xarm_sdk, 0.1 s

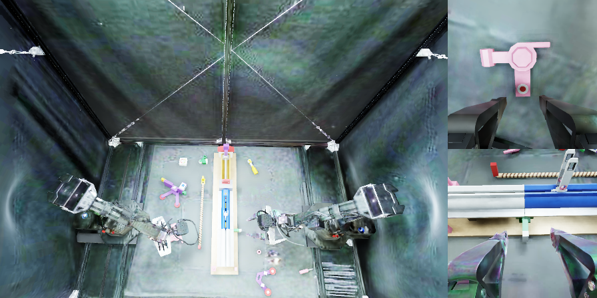R -25 -117 116, -3 84 -55, 100 4 0, 48. L -75 257 53, 1 0 -100, -94 -35 -1, 42. Camera -208 17 1216, 45 -1 -89, 2 -100 2
right.set_servo_cartesian([-25.3, -117.3, 115.8, 179.5, -56.9, 92.9])
right.set_gripper_position(676)
left.set_servo_cartesian([-75.2, 257.1, 53.1, -179.5, -0.1, -69.7])
left.set_gripper_position(590)

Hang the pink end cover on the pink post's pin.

right.set_servo_cartesian([-25.2, -117.5, 115.8, 179.5, -56.8, 93.0])
right.set_gripper_position(682)
left.set_servo_cartesian([-75.9, 256.3, 53.9, -179.5, -0.3, -70.3])
left.set_gripper_position(599)
